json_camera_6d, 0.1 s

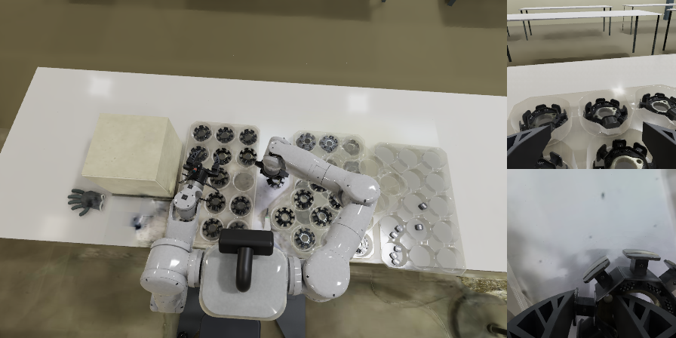R 72 37 1207, -2 35 93, 93 36 -11, 26. L -196 -61 1168, 22 -77 60, 97 23 -6, 80. Camera 1201, 2 -35 -94
{"right": {"position": [0.072, 0.037, 1.207], "rotation": [0.372, -0.865, 0.337, 0.928, 0.356, -0.111], "gripper": 0.026}, "left": {"position": [-0.196, -0.061, 1.168], "rotation": [0.092, -0.592, -0.801, 0.971, 0.233, -0.060], "gripper": 0.080}}

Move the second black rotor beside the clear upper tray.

{"right": {"position": [0.072, 0.042, 1.222], "rotation": [0.373, -0.864, 0.337, 0.927, 0.356, -0.114], "gripper": 0.012}, "left": {"position": [-0.196, -0.061, 1.168], "rotation": [0.092, -0.592, -0.801, 0.970, 0.234, -0.061], "gripper": 0.080}}
